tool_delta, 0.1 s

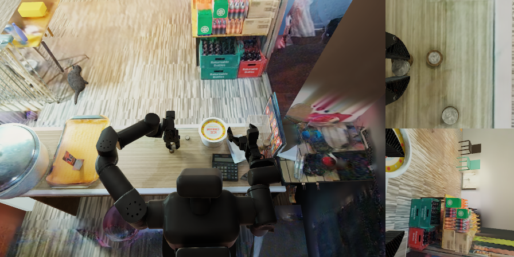R 232 1066 656, -16 28 95, 99 0 17, 105. L -134 1231 613, 0 100 0, 100 0 4, 26. Camera 1274, -1 86 51, 100 2 0

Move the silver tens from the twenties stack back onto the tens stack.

L530530497500501500487
